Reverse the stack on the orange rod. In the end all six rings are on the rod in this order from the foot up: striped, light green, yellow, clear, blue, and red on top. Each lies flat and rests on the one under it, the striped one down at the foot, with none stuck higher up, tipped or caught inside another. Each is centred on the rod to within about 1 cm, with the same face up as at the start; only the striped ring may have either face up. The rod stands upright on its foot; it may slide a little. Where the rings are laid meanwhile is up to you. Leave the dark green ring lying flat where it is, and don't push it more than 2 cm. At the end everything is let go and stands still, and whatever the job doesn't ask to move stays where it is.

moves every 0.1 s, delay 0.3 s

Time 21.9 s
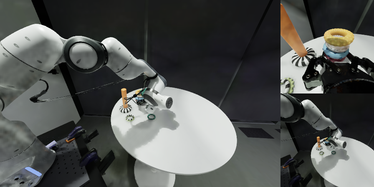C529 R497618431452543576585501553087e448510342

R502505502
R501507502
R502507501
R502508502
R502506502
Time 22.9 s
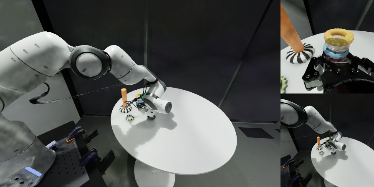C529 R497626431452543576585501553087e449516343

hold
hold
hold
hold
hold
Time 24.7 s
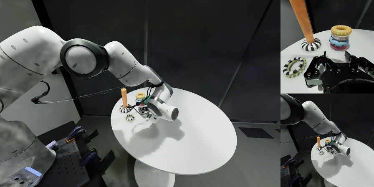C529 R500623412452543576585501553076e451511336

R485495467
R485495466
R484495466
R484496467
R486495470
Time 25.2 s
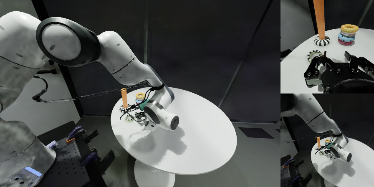C529 R494621395452543576585501553076e450502330

R488496475
R492497484
R493498488
R494498489
R493497487
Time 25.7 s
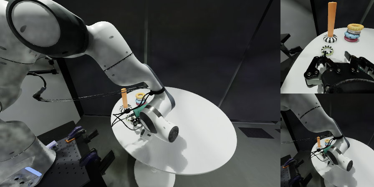C529 R488620380452543577585501553076e449496325

R495497489
R495497492
R497498495
R496498495
R496498493
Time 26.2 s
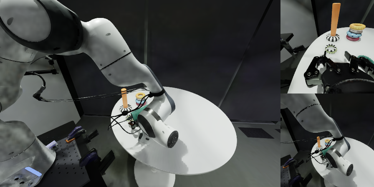C529 R486620375452543577585501553076e448494323

R495498492
R497498494
R498498498
R499498500
R499498500
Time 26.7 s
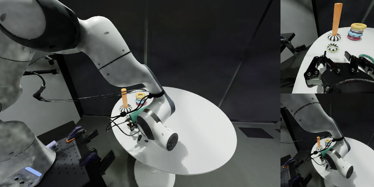C529 R485619372452543576585501553076e448493322

hold
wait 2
R496502506
R492504511
R488506520
R488507521
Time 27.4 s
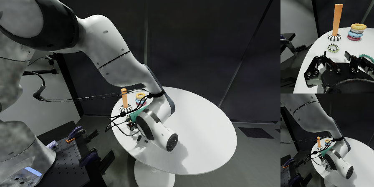C529 R484619371452543577585500553076e447493322

R491505517
R494504512
R495503510
R495503510
R495503509
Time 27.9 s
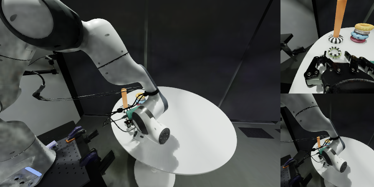C529 R479622379451543576584501554076e446492325

R497502508
R499501504
R499502505
R498502506
R497503507
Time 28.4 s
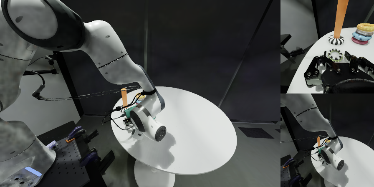C529 R476623383452543576585501553076e446492327

R498502505
R500501502
R501500501500500500472
R501500501500500500472
R501500501500500500474
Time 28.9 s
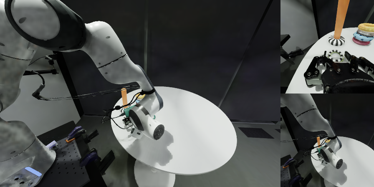C529 R475623385452543576584501553076e445492328

R501501500500500500483
R500501500500500500489
R500501500500500500489
R500494500500500500489
R500487500
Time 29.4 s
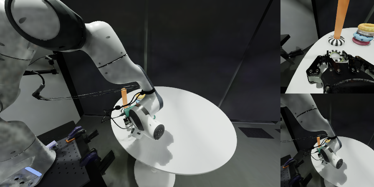C529 R475623386452543576584500554059e445492328

R500470501
R498458500
R497450502
R495449504
R494450508
R493450508
R494453507
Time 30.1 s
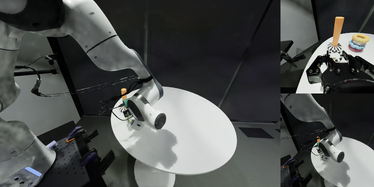C529 R475608386452543577585500553059e438482325

R494456507
R495465506
R495472505
R496481502
R496487501
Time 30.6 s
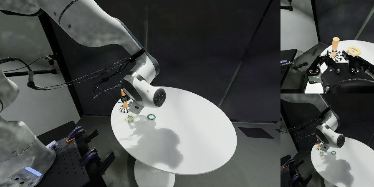C529 R473581391452543576585500553059e424469320

R497494500
R498498500
hold
hold
hold
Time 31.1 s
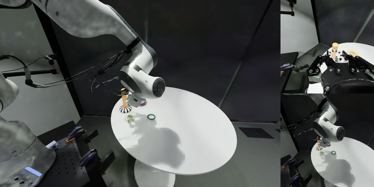C529 R472574393452543576585500553059e419465318

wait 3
R496499507
R494499514
R490499527
R489500533
R490500529
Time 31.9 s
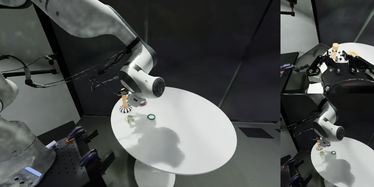C529 R471574394451543576584501554059e419465319

R491500527
R491500529
R493501523
R495506517
R499509510
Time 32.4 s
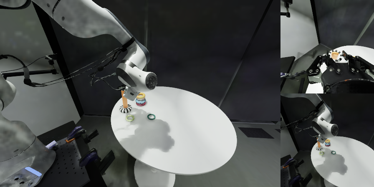C529 R466574408451543576584501554059e417465322

R499513508
R500514506
R502514501
R503514501
R502525501
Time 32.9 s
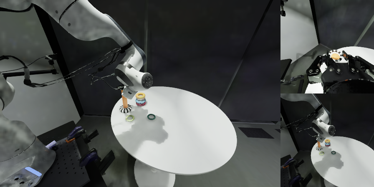C529 R463577415451543576584501554059e417466325

R502533502
R502527502
R502525503
R503526502
R501533502
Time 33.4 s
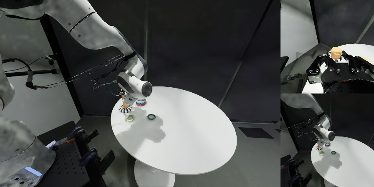C529 R463587415451543576584501554059e423471329

R502536502
R503530502
R502526501
R501517502
R502513502
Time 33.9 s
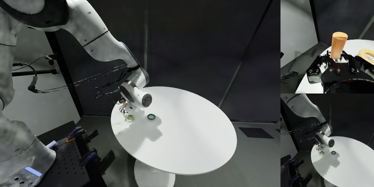C529 R463604415451543576584501554059e431479334

R502511502
R501514501
R501513501
R502509502
R502505502
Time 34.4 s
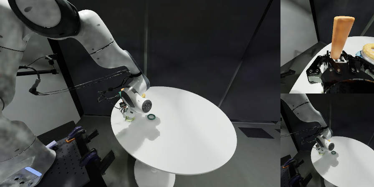C529 R463613415451543576584501554059e435484337

R502506502
R502507501
R502509501
R501506502
R501502502501501500517
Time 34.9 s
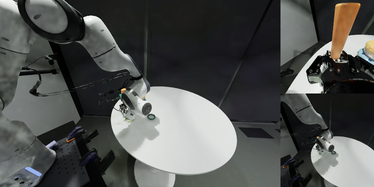C529 R463616415451543576584501554059e436487338

R502500501501501500517
R502500500500501500517
R501500501500501500509
hold
hold
